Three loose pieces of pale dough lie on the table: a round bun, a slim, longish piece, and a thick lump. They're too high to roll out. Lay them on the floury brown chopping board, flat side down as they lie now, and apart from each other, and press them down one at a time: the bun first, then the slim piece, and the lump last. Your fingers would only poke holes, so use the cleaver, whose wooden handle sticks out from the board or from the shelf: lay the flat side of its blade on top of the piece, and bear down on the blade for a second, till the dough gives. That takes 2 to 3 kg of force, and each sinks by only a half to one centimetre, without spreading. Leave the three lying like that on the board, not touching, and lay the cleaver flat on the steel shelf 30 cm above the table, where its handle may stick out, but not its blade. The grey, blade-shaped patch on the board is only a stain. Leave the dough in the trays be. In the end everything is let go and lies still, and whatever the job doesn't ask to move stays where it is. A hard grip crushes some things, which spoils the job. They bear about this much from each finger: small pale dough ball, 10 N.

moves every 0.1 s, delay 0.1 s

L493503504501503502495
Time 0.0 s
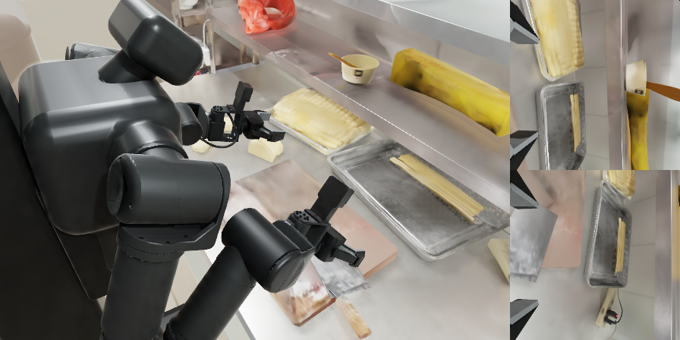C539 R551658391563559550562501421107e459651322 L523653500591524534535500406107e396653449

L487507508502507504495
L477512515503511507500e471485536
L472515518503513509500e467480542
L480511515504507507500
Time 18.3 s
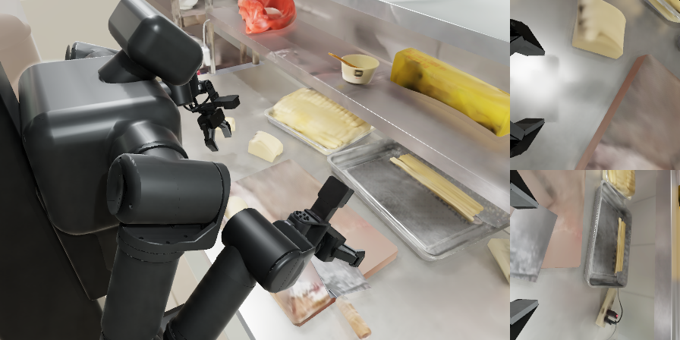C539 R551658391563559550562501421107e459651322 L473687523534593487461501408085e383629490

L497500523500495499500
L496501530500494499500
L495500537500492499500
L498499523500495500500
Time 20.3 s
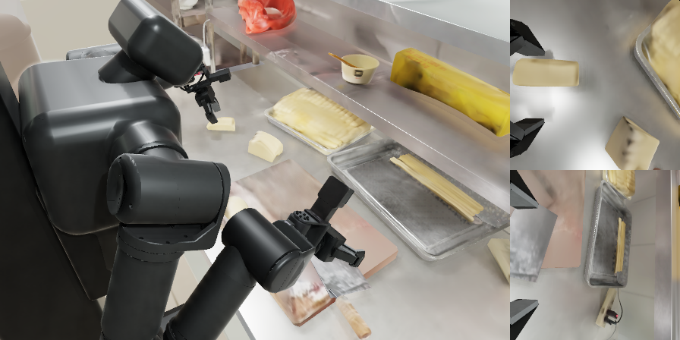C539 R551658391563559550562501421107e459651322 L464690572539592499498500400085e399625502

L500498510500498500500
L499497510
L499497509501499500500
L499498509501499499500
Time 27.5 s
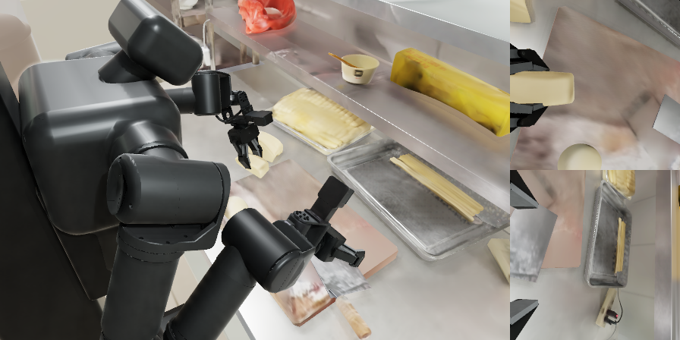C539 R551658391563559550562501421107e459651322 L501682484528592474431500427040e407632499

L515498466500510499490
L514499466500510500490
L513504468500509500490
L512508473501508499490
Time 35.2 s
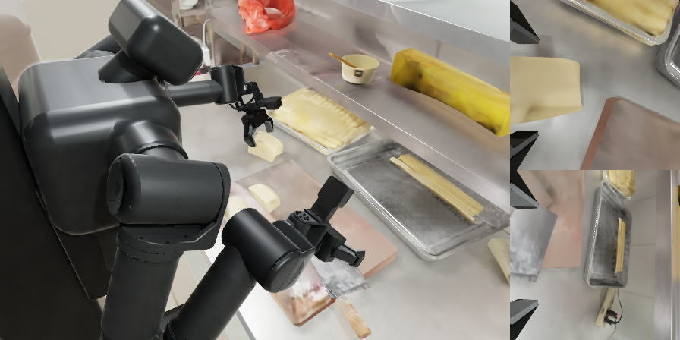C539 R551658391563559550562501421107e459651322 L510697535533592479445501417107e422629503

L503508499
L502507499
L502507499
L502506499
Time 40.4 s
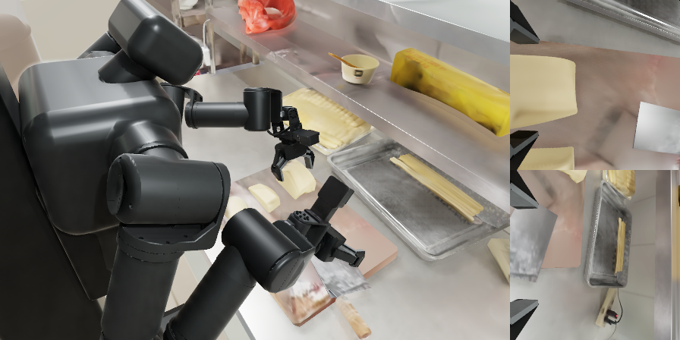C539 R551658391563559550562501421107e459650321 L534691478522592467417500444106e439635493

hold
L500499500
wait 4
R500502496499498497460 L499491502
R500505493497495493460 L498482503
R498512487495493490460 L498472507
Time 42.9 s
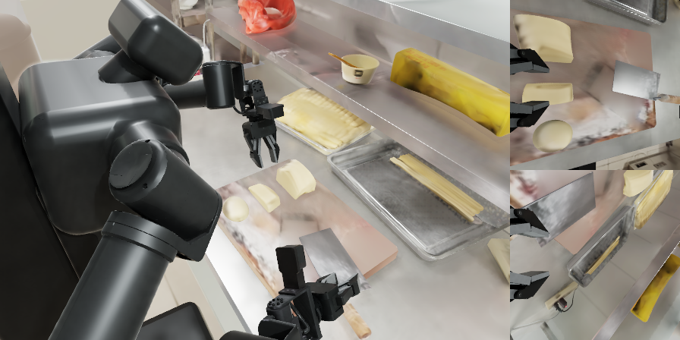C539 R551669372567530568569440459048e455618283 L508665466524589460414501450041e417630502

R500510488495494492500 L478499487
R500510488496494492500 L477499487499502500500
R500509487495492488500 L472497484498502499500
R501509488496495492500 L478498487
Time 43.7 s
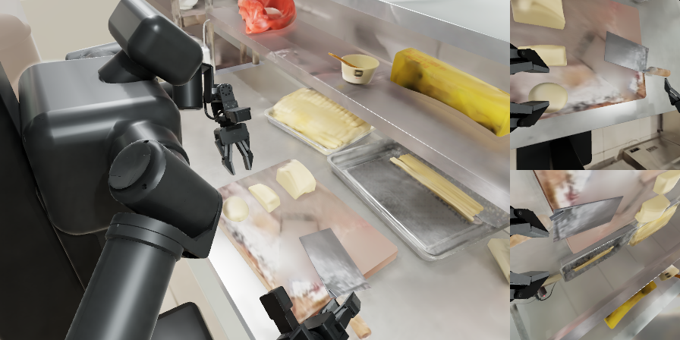C539 R550676363560520577555419479048e464617280 L489662454524586455411501454041e400629500

R500510486495491486500 L482498490499501499500
R501513483494491486500 L488499493
R502512483494491486500 L495500498
R501512484494490486500
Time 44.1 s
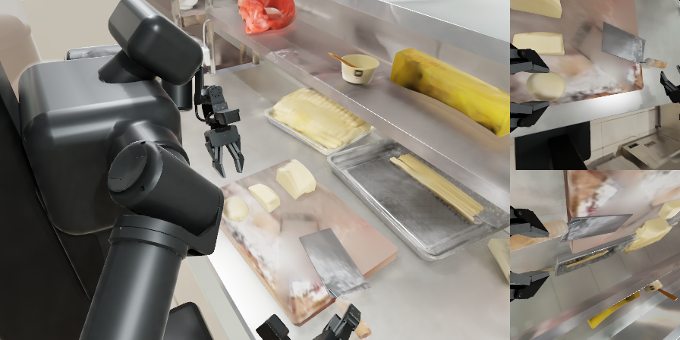C539 R550680357553514584538408492048e470617280 L485662452525585454411501455041e396628499

R502512485493490486500
R502512486494491486500
R502511488495491486500
R502507493496495492500
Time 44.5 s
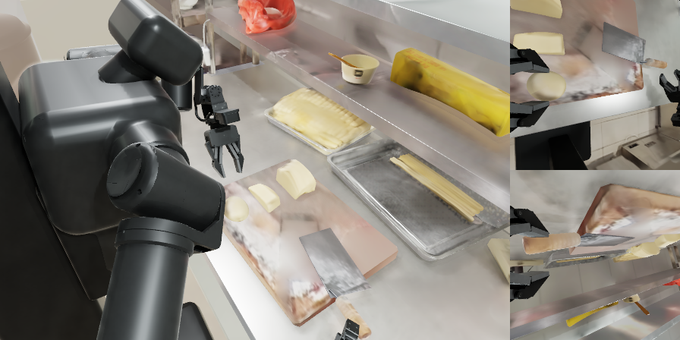C539 R550685351543512590517402504048e476618280 L485662452525585454411501455041e396628499

R503506495497495492500
R502508494496493490500
R504508495496494491500
R504505500498497494500
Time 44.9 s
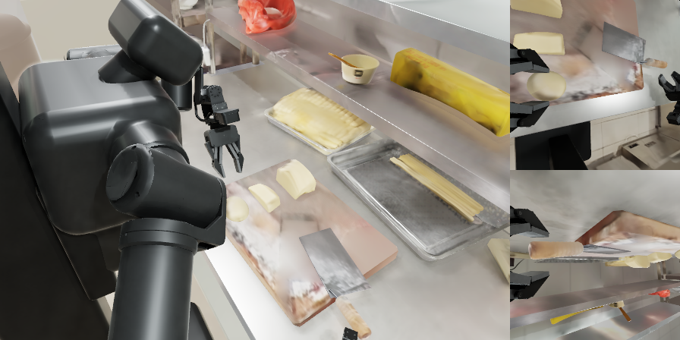C539 R551687349537511592504401510048e480619281 L485662452525585454411501455040e396628499

R503504504499499497500
R503503505499499498500
R503503505499499498500
R504503505499499498500
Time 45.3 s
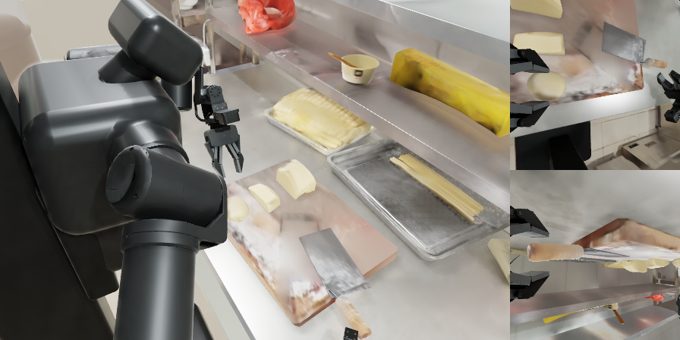C539 R552688351535511593500401512048e482620282 L485662452525585454411501455040e396628499

R502502503
hold
hold
hold
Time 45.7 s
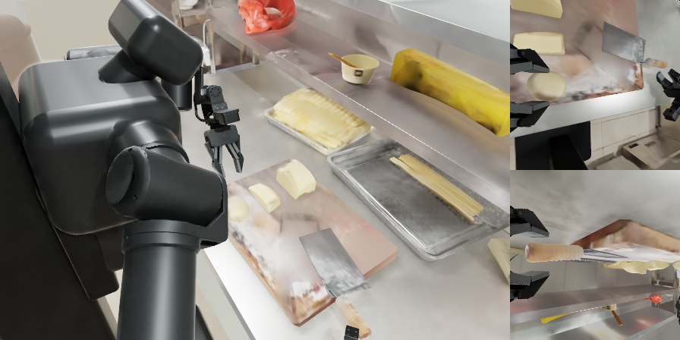C539 R552689352535511593499401512048e483621283 L485662452525585454411501455040e396628499

R504502511
R509503521
R507499517
R506499515
R506501516500499500500
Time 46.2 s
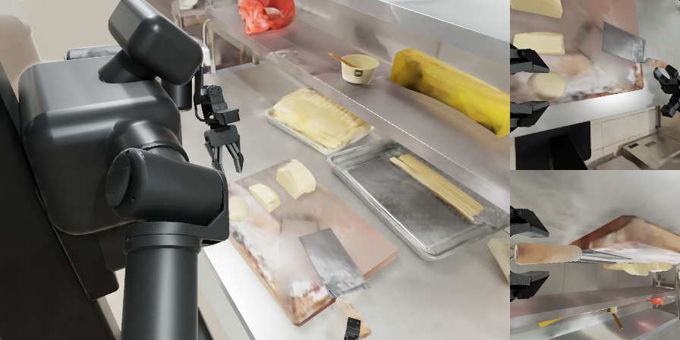C539 R555690358535512593500401513048e484624285 L485662452525585454411501455040e396628499

R506500517
R505500513
R503501510
R503500508
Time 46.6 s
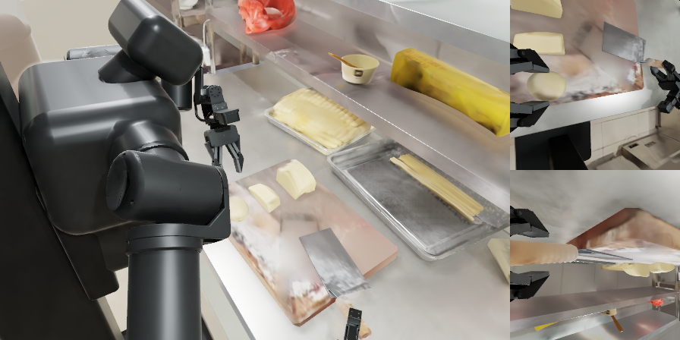C539 R557690363534512593499401513048e486626287 L485662452525585454411501455040e396628499

R503500507
R503500507
R503500507
R502500505
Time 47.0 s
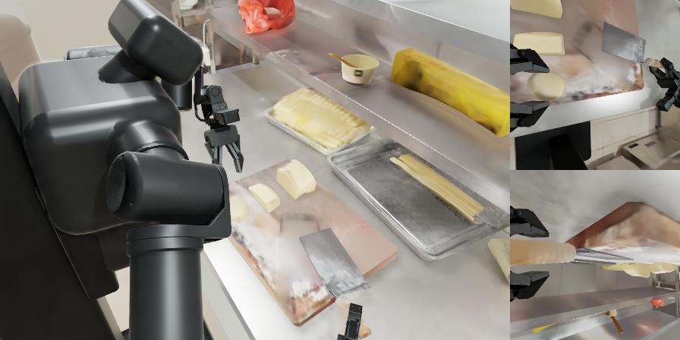C539 R558691366534512593499401513048e486627288 L485662452525585454411501455040e396628499

R501500502500500500460
R501500501500500500460
R501500501500500500465
R501499500500500500471
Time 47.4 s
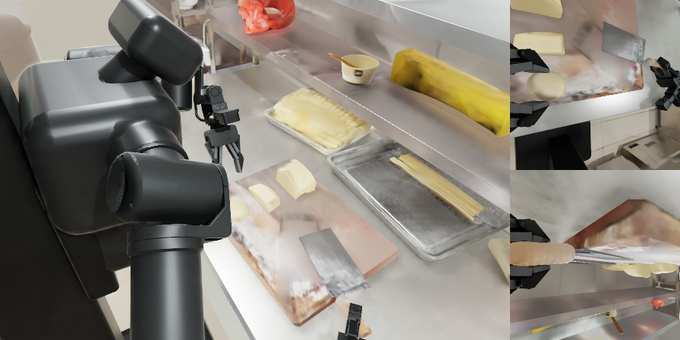C539 R558691367534512593499401513030e487628289 L485662452525585454411501455040e396628499

R501499500500500500471
R500500500501500500471
R500499500
hold
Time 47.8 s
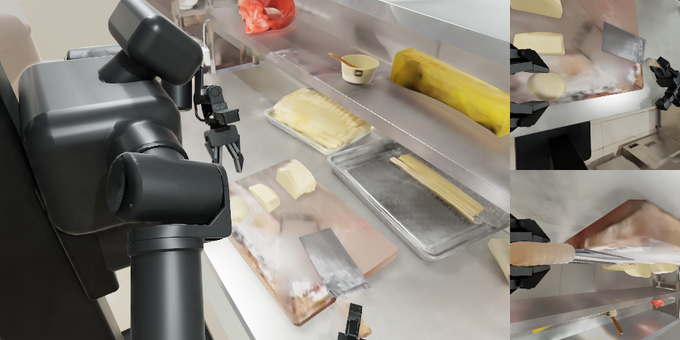C539 R558691367534512593499401513030e486628288 L485662452525585454411501455040e396628499

hold
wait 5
R498488503
R495477505
R492469506
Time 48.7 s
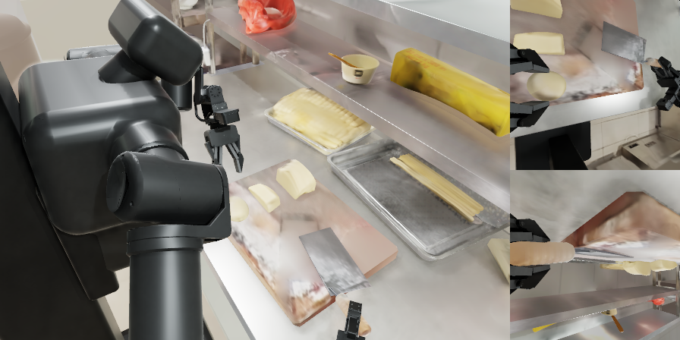C539 R557687368534512593500401512030e485625286 L485662452525585454411501455040e396628499

R491466507
R491467507
R485472511
R479476516500498499490
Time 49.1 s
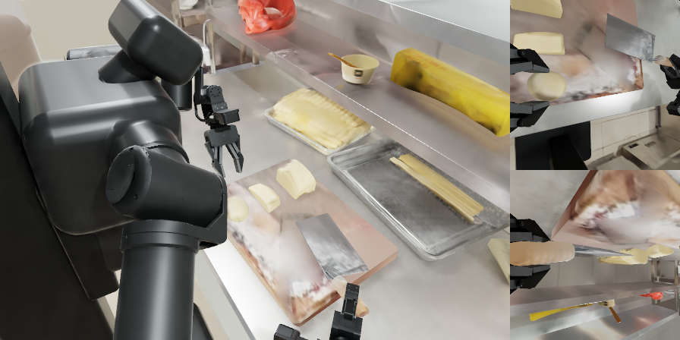C539 R553674371534512593499401513030e480620282 L485662452525585454411501455040e396628499

R479480516
R478489518500498500490
R474496521500497500490
R472499523501496500490 L501500500
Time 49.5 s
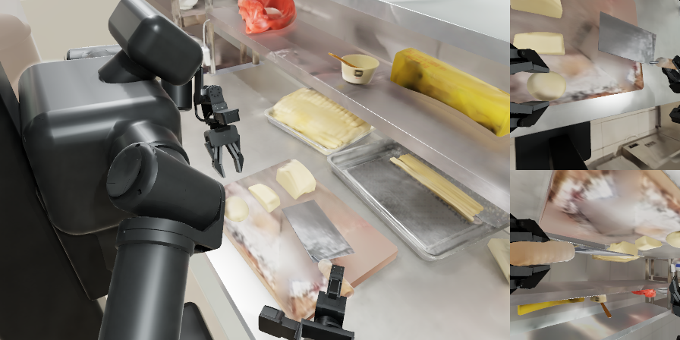C539 R544669379530512595498401513030e475618280 L485662452525585454411501455040e396628499

R473499523501497500490
R472499524501497500490
R472499523501496501490
R472499523501496501490
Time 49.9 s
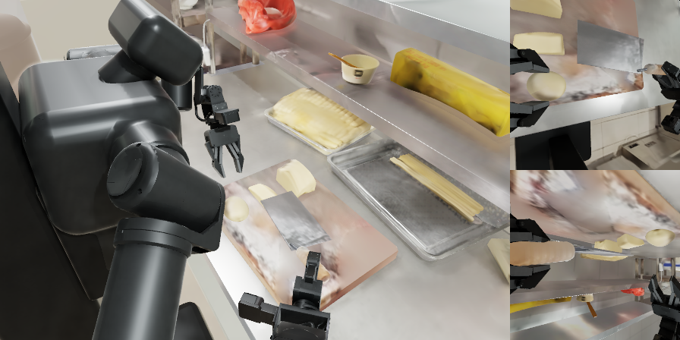C539 R532669388525512596498401513030e472620281 L485662452525585454411501455040e396628499

R473498524501497500490
R473498524501497500490
R473498524501496500490
R472497525501496500490
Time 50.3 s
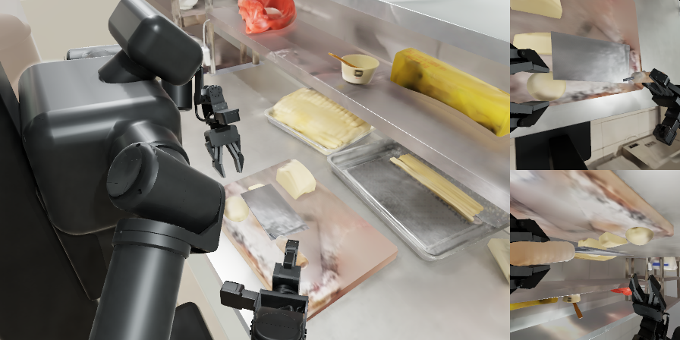C539 R522670397520512597497401513030e469622283 L485662452525585454411501455040e396628499

R473497524502497500490
R474497523502497500490
R477498521501497501490
R481497518 Le500504496
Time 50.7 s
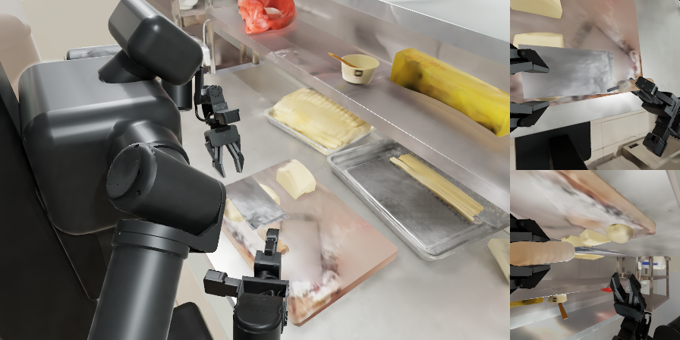C539 R511670405515511598497401512030e466625285 L485662452525585454411501455040e396628499

R485497514501498500490 Le500504496
R489497511
R491497509
R491498508
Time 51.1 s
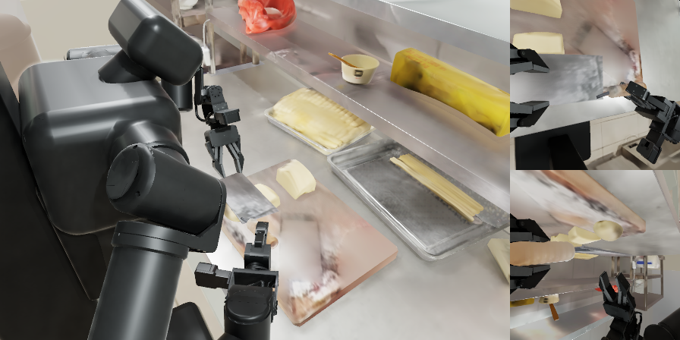C539 R506670410513511598497401512030e465627287 L485662452525585453411501455040e396629498

R492498508501499500490
R493498507
R495498506
R494498506
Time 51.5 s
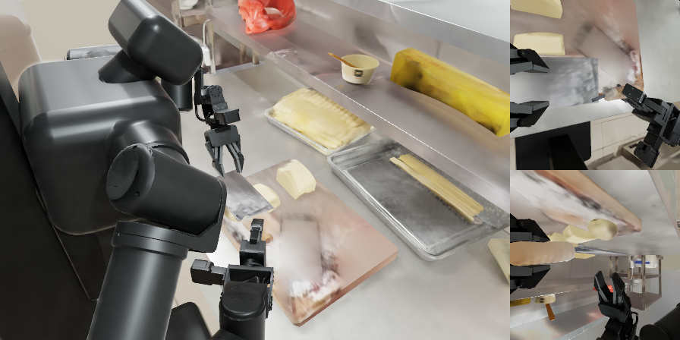C539 R504670412512511599497401512030e464628288 L485662452525585454411501455040e396629498

R494498506501499500490
R495498505
R498498503
R499498502
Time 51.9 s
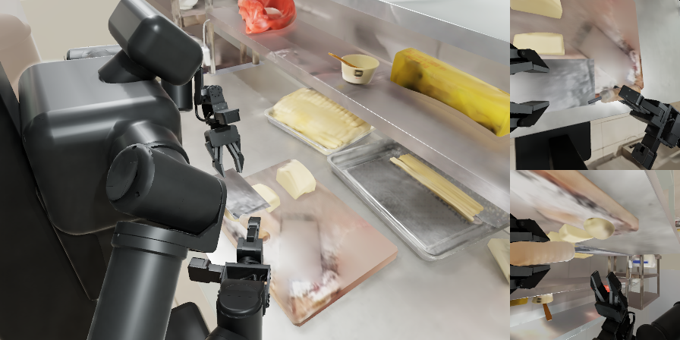C539 R502670413512511599497401511030e464629289 L485662452525585454411501455040e396629498

R499498502
R499499502
R499498501
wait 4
R500512500 L502511495
R500524500 L505521491
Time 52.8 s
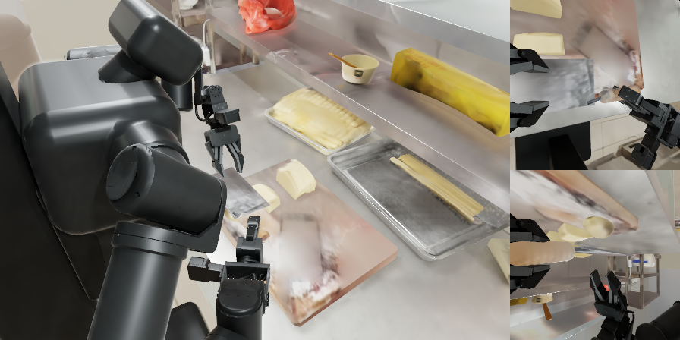C539 R502670413511509599497401510030e464630289 L486663452525585454411502454040e396630497

R501529500 L504530487
R501524501 L505533487
R500520501 L504532488
R500512500 L501519492
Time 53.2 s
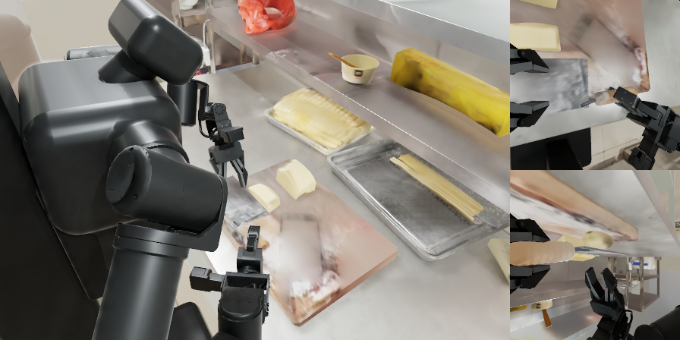C539 R502680414512510599497401510030e464633292 L488675447525585454411502455040e396633495

R500505500 L500516496
R500503499 L500518499
R500503499 L499519499
R500503499 L497515500
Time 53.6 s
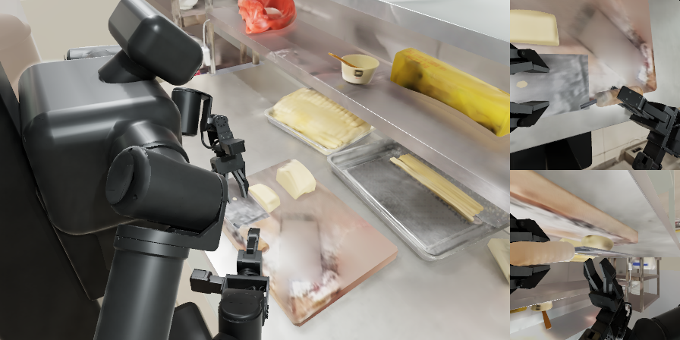C539 R502680414511510599497401510030e464634293 L488682446525585454411501455040e396634493

R500503500 L496511500
R500503500 L496507501
R500503500 L495509502
R500504500 L495511502
